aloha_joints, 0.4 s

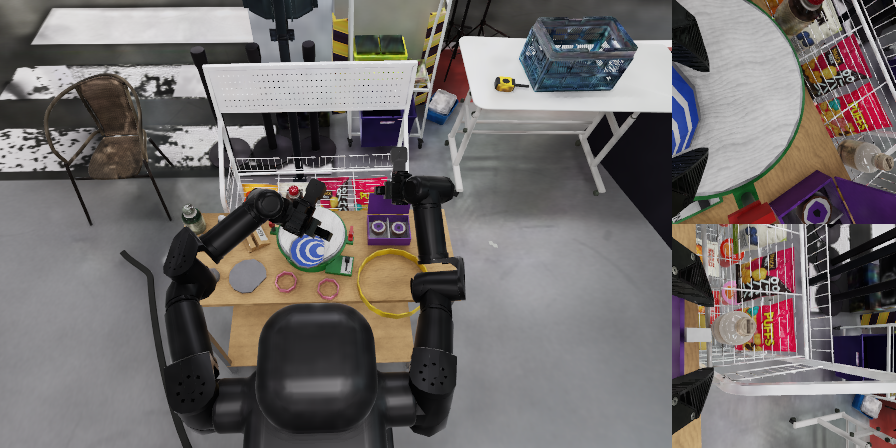R joints -65 -16 17 -57 -55 79 -33, 720 -242 240, 61 -2 -79, -1 -100 1, 58. L joints -81 21 -74 -72 124 65 53, 569 12 217, 38 -20 -90, -48 -88 0, 70. Camera -147 -31 1361, 54 -1 -84, -2 -100 1
[-1.414, 0.358, -1.296, -1.265, 2.164, 1.140, 0.918, 0.74, -1.137, -0.280, 0.300, -0.992, -0.960, 1.382, -0.582, 0.61]

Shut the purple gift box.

[-1.390, 0.354, -1.304, -1.257, 2.084, 1.145, 0.839, 0.74, -0.927, -0.309, 0.133, -1.301, -1.304, 1.506, -0.982, 0.60]
